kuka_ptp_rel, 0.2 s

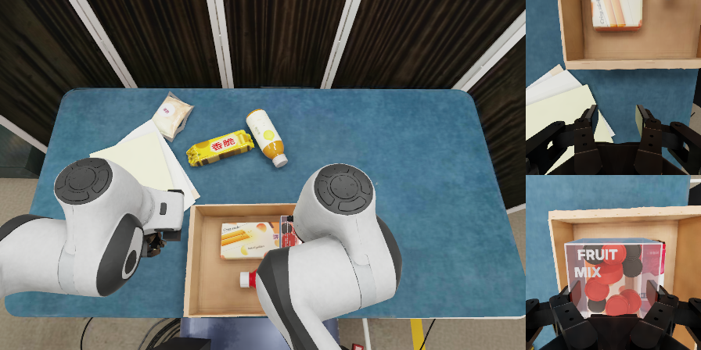R joints 8 -19 17 -155 7 136 62, 357 -89 195, 0 0 -100, -100 -4 0, 74. L joints -2 -21 -1 -161 0 140 39, 359 231 175, 0 0 -100, -100 -6 0, 44. Camera 236 5 867, 36 1 -93, 5 -100 1

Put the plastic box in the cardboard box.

R: PTP_REL {A1 0.65, A2 4.39, A3 1.99, A4 2.19, A5 -0.43, A6 2.38, A7 2.20}
R: GRIP(33.8)
L: GRIP(43.5)
